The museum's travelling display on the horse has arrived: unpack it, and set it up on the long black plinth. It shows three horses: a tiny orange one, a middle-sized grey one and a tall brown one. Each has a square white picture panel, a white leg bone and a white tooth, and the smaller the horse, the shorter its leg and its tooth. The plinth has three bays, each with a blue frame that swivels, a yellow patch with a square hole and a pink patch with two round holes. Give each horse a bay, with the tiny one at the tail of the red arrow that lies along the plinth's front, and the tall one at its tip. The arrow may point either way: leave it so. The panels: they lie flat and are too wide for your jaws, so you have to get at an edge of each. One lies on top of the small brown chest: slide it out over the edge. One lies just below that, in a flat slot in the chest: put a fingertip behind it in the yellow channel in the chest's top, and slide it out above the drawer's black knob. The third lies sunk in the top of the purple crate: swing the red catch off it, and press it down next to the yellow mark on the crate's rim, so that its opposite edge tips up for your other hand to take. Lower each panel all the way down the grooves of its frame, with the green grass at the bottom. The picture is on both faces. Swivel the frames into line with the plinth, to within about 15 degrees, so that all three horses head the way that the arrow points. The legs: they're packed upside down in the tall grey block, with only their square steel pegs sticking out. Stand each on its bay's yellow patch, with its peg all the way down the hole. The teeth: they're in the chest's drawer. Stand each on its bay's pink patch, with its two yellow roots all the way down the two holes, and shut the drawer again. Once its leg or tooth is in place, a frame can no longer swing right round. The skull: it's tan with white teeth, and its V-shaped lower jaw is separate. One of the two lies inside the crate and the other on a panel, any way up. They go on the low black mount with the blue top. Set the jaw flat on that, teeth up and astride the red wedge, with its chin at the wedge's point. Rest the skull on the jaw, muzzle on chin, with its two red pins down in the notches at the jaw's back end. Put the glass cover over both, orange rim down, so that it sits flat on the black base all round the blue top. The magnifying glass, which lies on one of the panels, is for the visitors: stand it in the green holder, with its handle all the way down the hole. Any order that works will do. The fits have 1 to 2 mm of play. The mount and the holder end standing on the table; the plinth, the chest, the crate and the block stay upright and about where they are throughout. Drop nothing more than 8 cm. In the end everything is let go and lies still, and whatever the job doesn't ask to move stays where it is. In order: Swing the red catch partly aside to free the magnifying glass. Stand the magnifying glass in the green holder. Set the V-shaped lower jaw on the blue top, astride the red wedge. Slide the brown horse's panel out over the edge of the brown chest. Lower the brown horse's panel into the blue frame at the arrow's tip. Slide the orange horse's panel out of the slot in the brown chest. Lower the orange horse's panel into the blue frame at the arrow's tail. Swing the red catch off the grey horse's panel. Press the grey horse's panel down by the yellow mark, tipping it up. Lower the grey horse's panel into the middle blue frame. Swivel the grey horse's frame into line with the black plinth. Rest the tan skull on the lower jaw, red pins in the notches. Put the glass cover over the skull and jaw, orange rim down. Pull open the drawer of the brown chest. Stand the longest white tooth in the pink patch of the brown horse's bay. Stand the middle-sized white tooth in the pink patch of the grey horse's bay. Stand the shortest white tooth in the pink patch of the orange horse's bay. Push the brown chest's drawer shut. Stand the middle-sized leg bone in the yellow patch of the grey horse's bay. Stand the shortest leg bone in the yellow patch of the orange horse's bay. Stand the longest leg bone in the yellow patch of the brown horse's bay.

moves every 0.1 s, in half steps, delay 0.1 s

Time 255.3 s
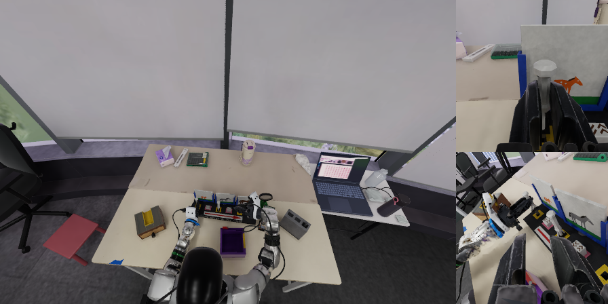C547 R514705349415533541553547570022e550706294 L464730372513499599599499487009e444730282

L498518499
L500510500
L500508500
L500508500
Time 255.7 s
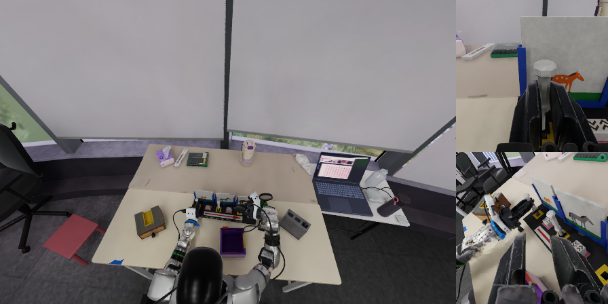C547 R514705349415533541553547570022e550706294 L464731372513499599599499487009e444730282

L500508500
L500508500
L500508500
hold
